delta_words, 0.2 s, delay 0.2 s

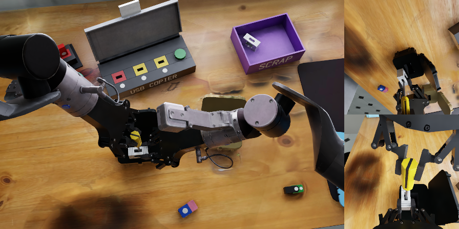R -49 744 207, -85 53 -9, -10 1 100, 17. L -74 654 209, 45 88 -13, 26 1 96, 16. Camera 812, 0 93 36, 100 0 0

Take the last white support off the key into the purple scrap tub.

R right 0 tipaway 0 close 10 L left 1 up 1 near 3 ccw 14 close 16
